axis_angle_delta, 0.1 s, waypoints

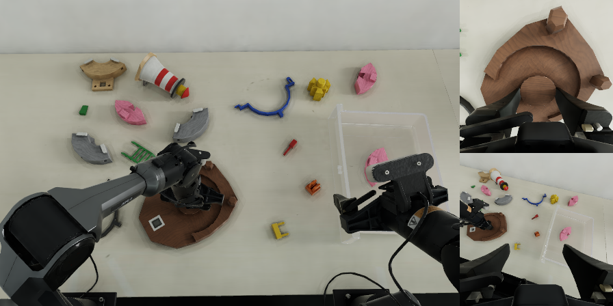R 187 -243 283, 60 17 -79, 27 -96 1, 98. L 249 83 37, -3 2 -100, -23 -97 -2, 63. Camera 9 -10 834, 42 -1 -91, -1 -100 0

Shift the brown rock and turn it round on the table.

right position: 0.0 -0.1 0.0; rotation: -0.77 -0.19 -0.61 0.2
left position: 0.2 -1.0 2.2; rotation: -0.07 -0.11 -0.99 11.7; gripper: 5.1
